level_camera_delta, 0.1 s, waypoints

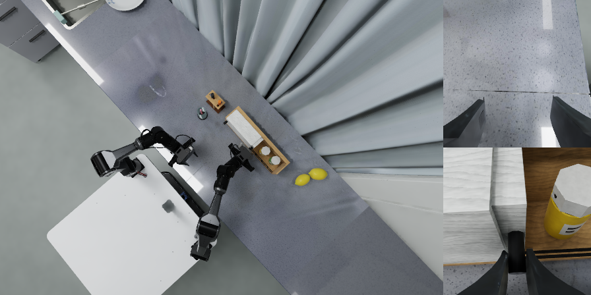R 137 1224 103, 57 64 51, 66 0 -75, 12. L -151 1184 57, 54 71 -45, -66 2 -75, 55. Camera 1299, 0 100 10, 100 0 0

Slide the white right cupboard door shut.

R509499491500501500488 L500500499501500501501
